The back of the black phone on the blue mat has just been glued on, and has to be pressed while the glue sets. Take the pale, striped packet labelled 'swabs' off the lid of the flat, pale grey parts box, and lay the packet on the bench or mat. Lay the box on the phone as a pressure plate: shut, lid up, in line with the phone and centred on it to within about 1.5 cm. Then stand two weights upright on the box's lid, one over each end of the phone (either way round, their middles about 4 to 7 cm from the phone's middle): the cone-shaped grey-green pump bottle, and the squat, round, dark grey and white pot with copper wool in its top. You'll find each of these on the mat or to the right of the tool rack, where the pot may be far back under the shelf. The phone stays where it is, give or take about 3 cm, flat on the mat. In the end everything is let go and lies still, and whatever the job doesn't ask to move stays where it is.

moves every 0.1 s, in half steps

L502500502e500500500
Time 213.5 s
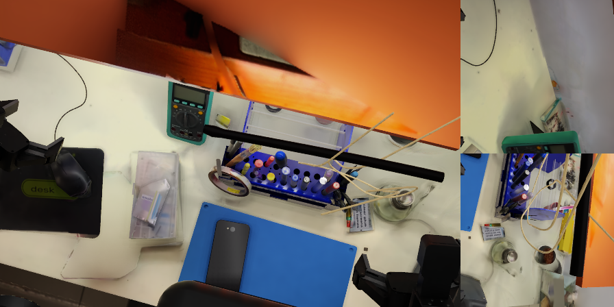C579 R570729254505581559600499492107e599703156 L420764320551560562578500437107e406716202

L505498505500496498500e500500500
L510498511502492498500e500500500
L519496515501490496500e498500500
L525496514501488494500e498498500
L529498516501486494500e496498501
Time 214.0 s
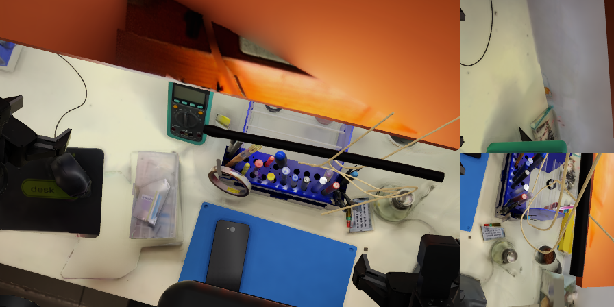C579 R570729254505581559600499492107e599703156 L424763324547557568583497445107e406716203

L534502511497484494500e496498501
L539506506495484495500e496498501
L545508501493484495500e496498501
L547516493489484496500e496498503
L552518486487484496500e496498501
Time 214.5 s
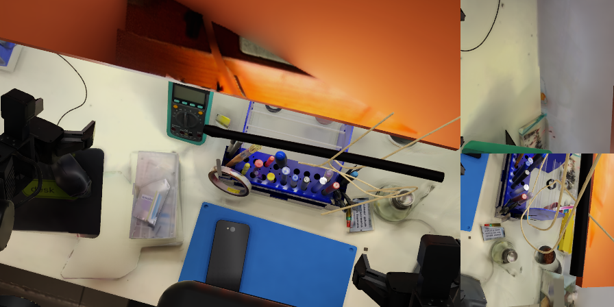C579 R570729254505581559600499492107e599703156 L433765325537559571591490461107e405716203

L555522475484486499500e496498501
L557526463482488501500e496498501
L558526455480490503500e496496501
L558528442479494505500e494496501
L557524437479496507500e494496501
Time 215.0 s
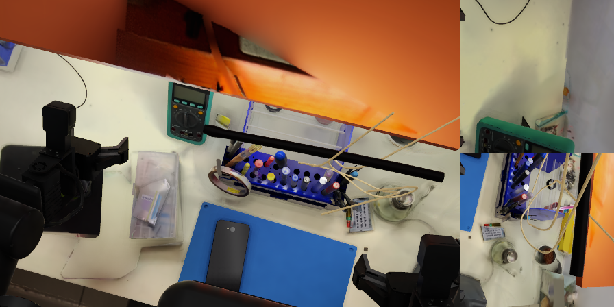C579 R570729254505581559600499492107e599703156 L447772314528572564596486474107e404716203

L556524429477498510500e496498501
L553520423478502512500e496498501
L547512424482506513500e496498501
L541508425484508513500e496498499
L535506426484508513500e496498499
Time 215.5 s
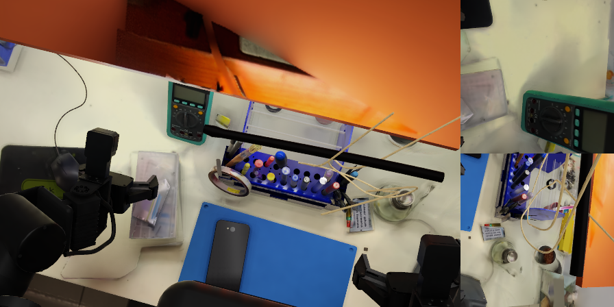C579 R570729254505581559600499492107e599703156 L458776295520585549596493474107e404715203

L528502431486510512500e496498501
L525498439490510512500e496498501
L518498449492510511500e498498500
L516498457493508509500e498500500
L510496470495506505500e498498500
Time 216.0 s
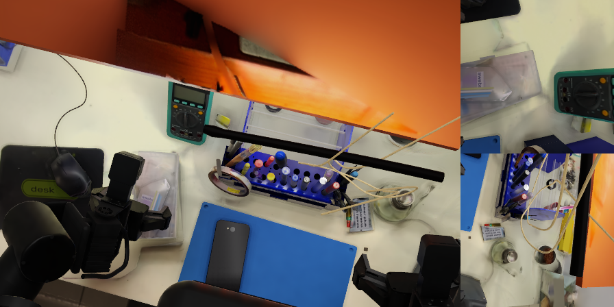C579 R570729254505581559600499492107e599703156 L463776282515590541595499468107e403715203

L505498483496504503500e498498500
L501500494e498500500
hold
hold
hold
hold
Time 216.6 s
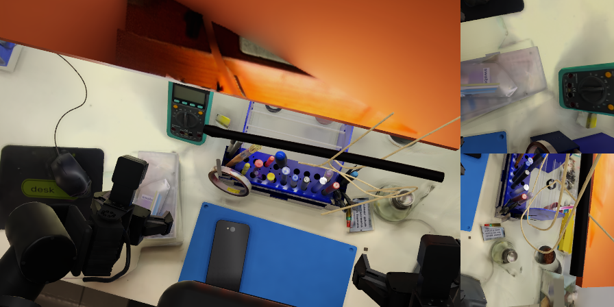C579 R570729254505581559600499492107e599703156 L463776281514591540594500467107e403715204

L503516504496500503476
L505532507492500503476
L510540511492500501471
L510540511492500501485
L510544511492500501492
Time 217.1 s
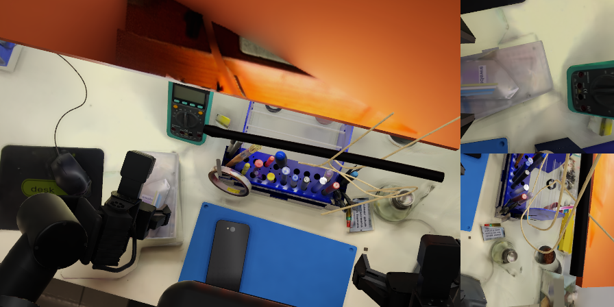C579 R570729254505581559600499492107e599703156 L464784282512593534594500466073e406718208

L510544513e503506532
L507526507e495500523
L499522504
L501526506498500502500
L501520504
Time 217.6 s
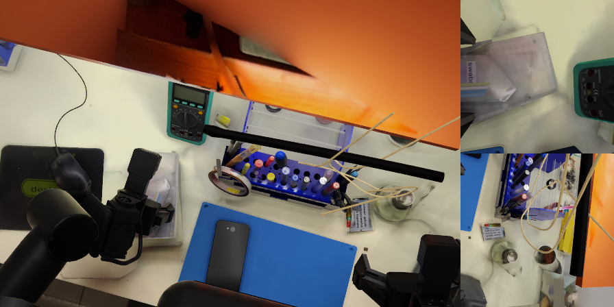C579 R570729254505581559600499492107e599703156 L465791284511594532594500466073e406718212

L503506504500500500465
L502500500500500500465
L502502500500500500476
L502502500500500500488
L502502500500500498488
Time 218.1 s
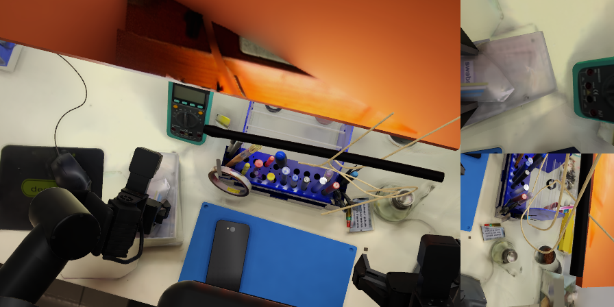C579 R570729254505581559600499492107e599703156 L466791284512594532594500466050e407719213

L500500498500500498488
L498488498
L498474498
L498468502
L501470504
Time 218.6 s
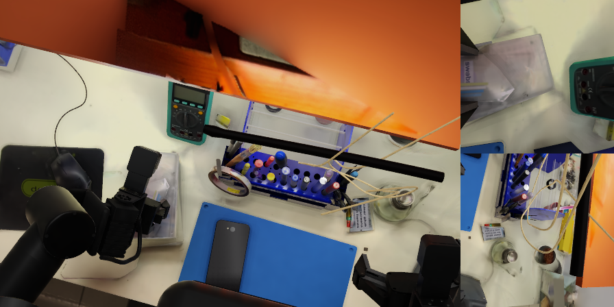C579 R570729254505581559600499492107e599703156 L465787284512594532594500466050e407719212

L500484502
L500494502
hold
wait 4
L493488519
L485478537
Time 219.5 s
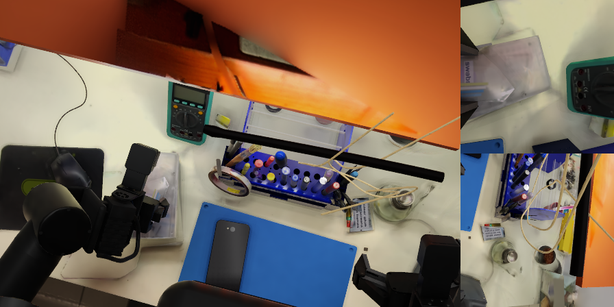C579 R570729254505581559600499492107e599703156 L465784285513594531594499466048e406719214

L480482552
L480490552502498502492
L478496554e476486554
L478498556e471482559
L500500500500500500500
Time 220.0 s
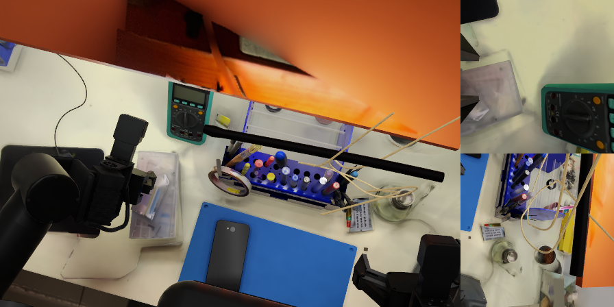C579 R570729254505581559600499492107e599703156 L461782297512594533594499467038e404717223

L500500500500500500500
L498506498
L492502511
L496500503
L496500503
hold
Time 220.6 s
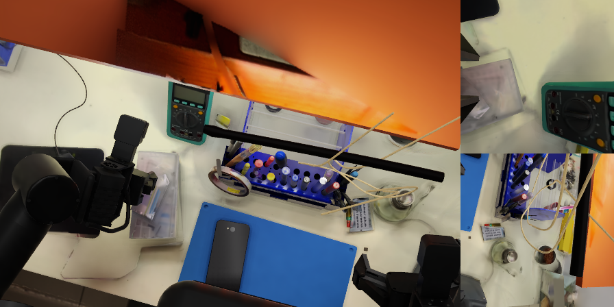C579 R570729254505581559600499492107e599703156 L461783296513594532594499467038e403717223

L504504485500502502534
L512506470500504502534
L518514457500506500523
L518520457500504500506
L515528463
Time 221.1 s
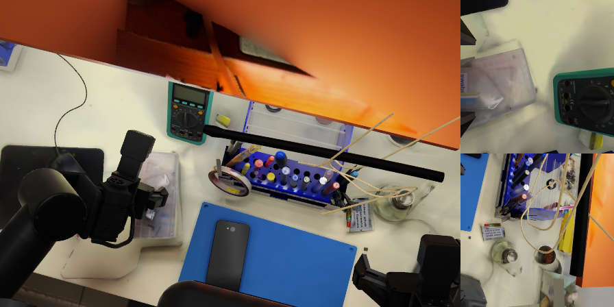C579 R570729254505581559600499492107e599703156 L463786290512594533594500465071e403717219

L510532476498504500500
L508532485
L503530491
L499518496498500500466
L499506496500500500466
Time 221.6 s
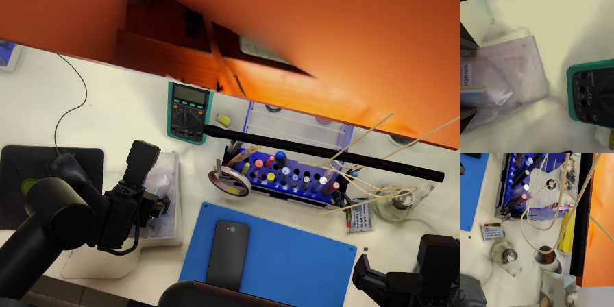C579 R570729254505581559600499492107e599703156 L464792288512594532593500464056e403717218

L502500500500500500476
L502502498500500500487
L502500498500500500487
L502500498500500500487
L502488498
L500476498
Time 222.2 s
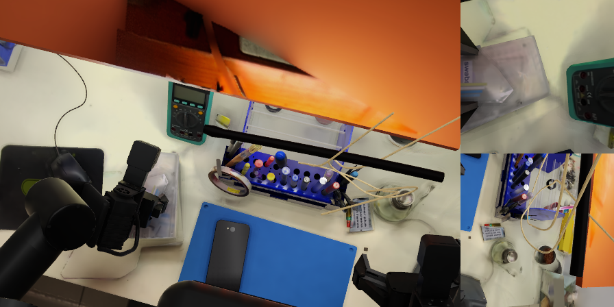C579 R570729254505581559600499492107e599703156 L464790287512594532593500463051e403717218

L500472502
L500474502
L500484502
L500494502
hold
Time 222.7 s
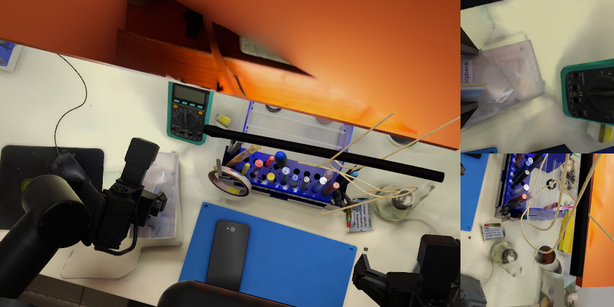C579 R570729254505581559600499492107e599703156 L464786287512594532593500463051e403717218

hold
L493490519
L486480539
L479482558
L475490561502496502490
L476496556
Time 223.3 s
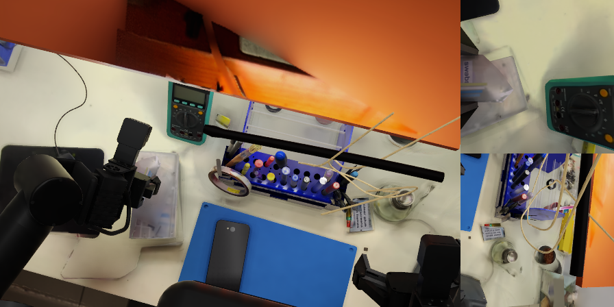C579 R570729254505581559600499492107e599703156 L461784296512594532593500464051e403717224

L478496556e487486547
L477498558e485484549
L475502561
L477508562502498502490
L477512562502496502490
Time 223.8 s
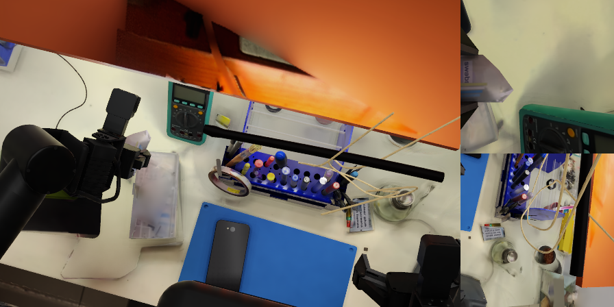C579 R570729254505581559600499492107e599703156 L455785310512594532594500465051e402714235

L481514558
L480516556
L482520551500498500490
L483524549
L488530542500496500490
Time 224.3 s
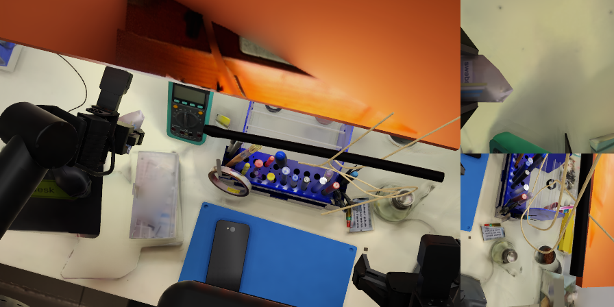C579 R570729254505581559600499492107e599703156 L451791322511594532594500467050e404713243

L492536538
L497540523
L502540512
L503524504500500500516
L502506502500500500516
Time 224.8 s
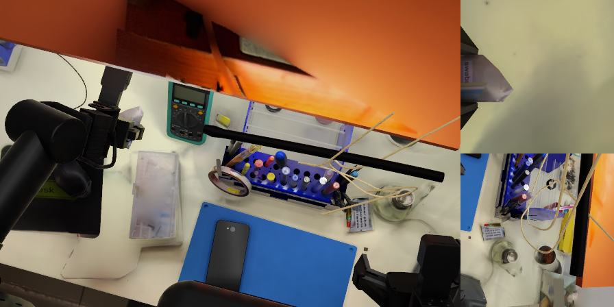C579 R570729254505581559600499492107e599703156 L450800326511594532595500468057e407713247

L503498504502500500513
hold
hold
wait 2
L499484494
L496468488
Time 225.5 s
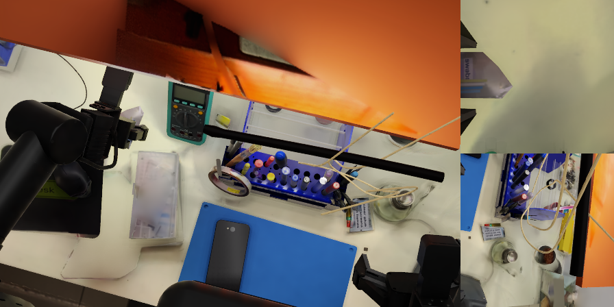C579 R570729254505581559600499492107e599703156 L451797325511594532595500468065e406713246

L495456479500498500506
L493452471500496502506
L501460457498494500516
L508466450498494500513
L510480462498496500515
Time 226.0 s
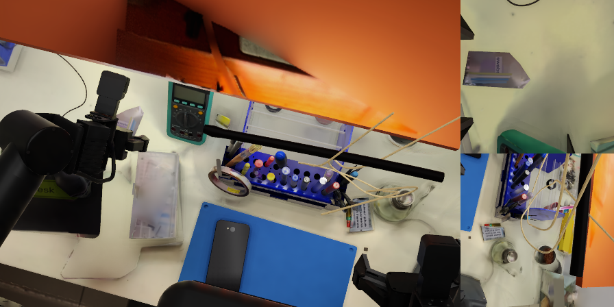C579 R570729254505581559600499492107e599703156 L451787316509594532596501472082e403714239

L507492477498498498509
L502494488498498500505
L502494488e491496495
L504492489500498498500e489494496
L497496492
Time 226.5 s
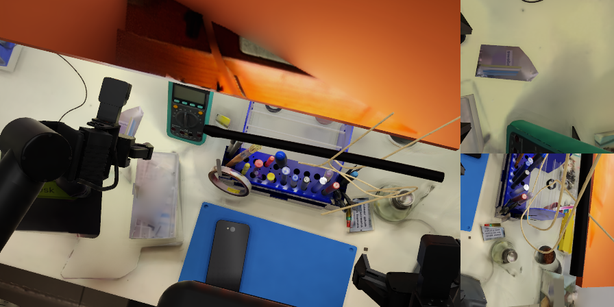C579 R570729254505581559600499492107e599703156 L453786313509595531596500473089e403714236

L497500496
L496498503
L496498503
L496498503
L496498503
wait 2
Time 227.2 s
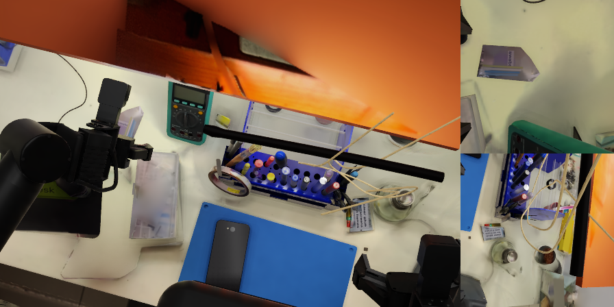C579 R570729254505581559600499492107e599703156 L453786313509595531596500473089e403715235

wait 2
L510504486500498500500e508508489
L536516448496492501500e530528459
L567526398490486498500e558548420
L580528364485480494500e578552389
L565518358483474497500e582540378
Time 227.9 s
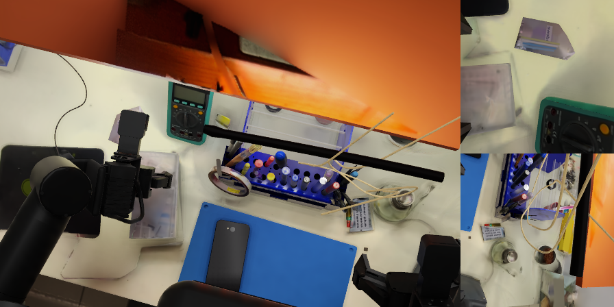C579 R570729254505581559600499492107e599703156 L463789294504596527599501485089e413722221

L545508374484474499500e574524389
L527502415488482500500e551510425
L512502462494492499500e523504468
L505500491
hold
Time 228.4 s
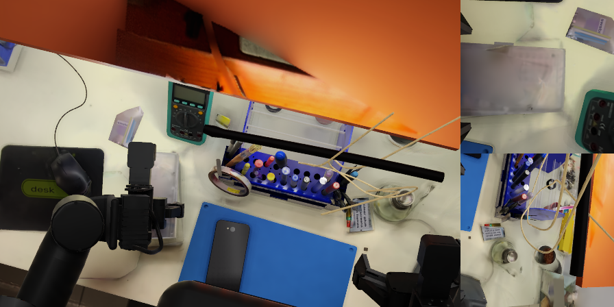C579 R570729254505581559600499492107e599703156 L467789281501598521600500496089e422725207

L504500497
hold
hold
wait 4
L501520504500500500517
L499538508500500500517
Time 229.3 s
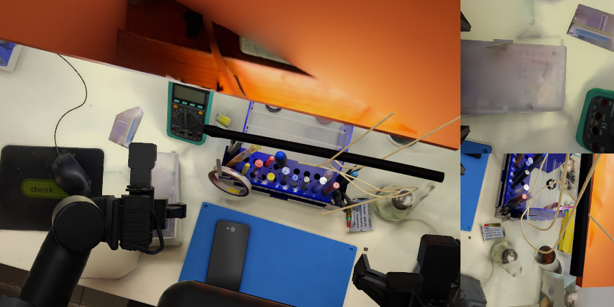C579 R570729254505581559600499492107e599703156 L467792281502598521600499496098e422725208

L499546508498500500513
L500546510e474496530
L500542512e472494531
L495538509
L497522507500502502468
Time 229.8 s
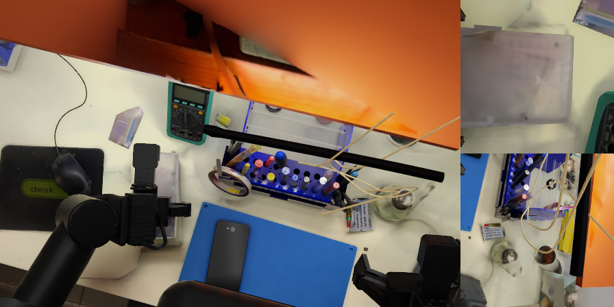C579 R570729254505581559600499492107e599703156 L467802283502598520600499496103e419724212

L499506504500502502468
L499500504502500502476
L498500502500500500487
L498500500500500500487
L498500502500500500487
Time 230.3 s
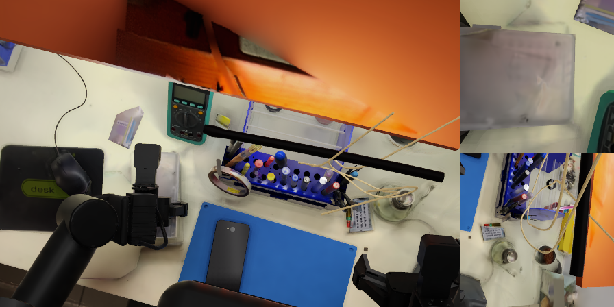C579 R570729254505581559600499492107e599703156 L468802283501598520600499496089e419724213

L498480502
L498458502
L501450504
L500456502e488496502
L502476500e486496504
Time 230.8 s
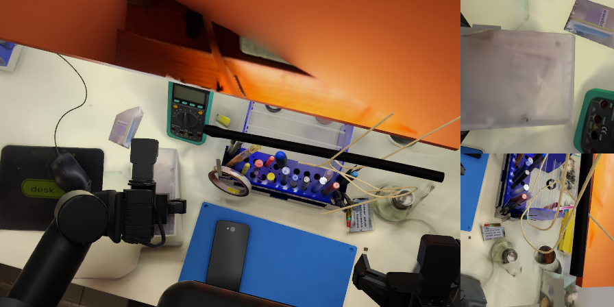C579 R570729254505581559600499492107e599703156 L467793283501598520600499496089e418724213

L498492500
hold
hold
hold
L507486483
L515470469
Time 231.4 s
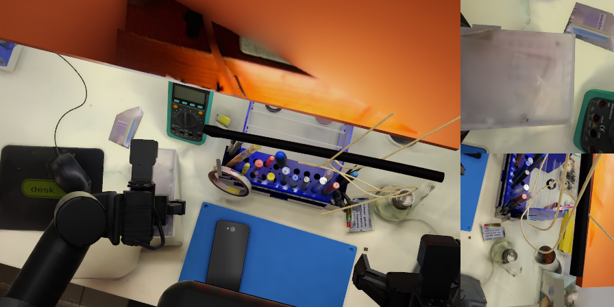C579 R570729254505581559600499492107e599703156 L468791281501598521600500496089e417723212

L522472460500502500490
L526478458
L529486453500504498490e494494475
L531488453e491492479
L533494450498506500490
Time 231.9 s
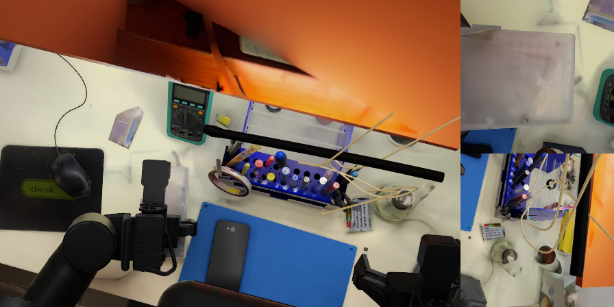C579 R570729254505581559600499492107e599703156 L474786271501598521600500494089e417722205

L539496449498506500490
L544498455500506500490
L546500456500506498490
L547504462500506498490e509502495
L545504467500506498490e508504501
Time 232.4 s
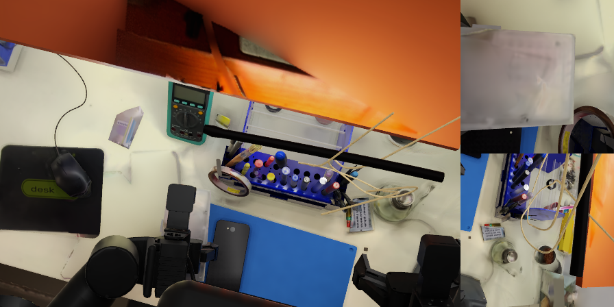C579 R570729254505581559600499492107e599703156 L484786261503598521599500489089e420723201

L548508468500508500490
L548510472500508500490
L557514473498506498490
L555516477500506498490
L553520480
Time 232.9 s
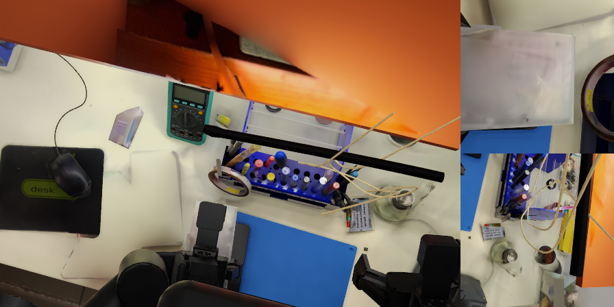C579 R570729254505581559600499492107e599703156 L496790254503598521599500483089e426724201

L550522482500504500490e521510517
L542528485e514510524
L535534492500506500490
L518536497
L510534500
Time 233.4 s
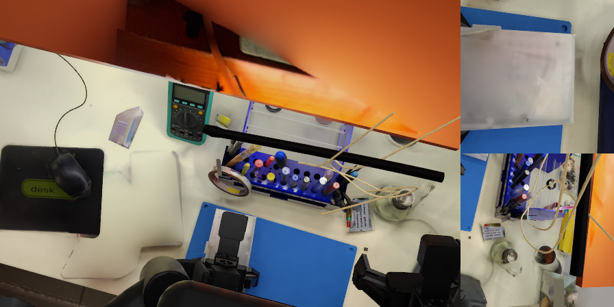C579 R570729254505581559600499492107e599703156 L503798251504598520598500480089e429726204

L506518501500500498519
L504504501500500498519
L503500504500500500515
L503500504500500500505
hold
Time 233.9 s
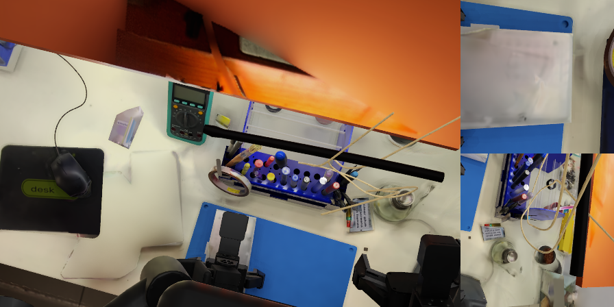C579 R570729254505581559600499492107e599703156 L504800251504598520598500480107e429726205

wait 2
L500476500
L498454500
L495442507e483498505
L489442508e477498510
L471456525506502499500
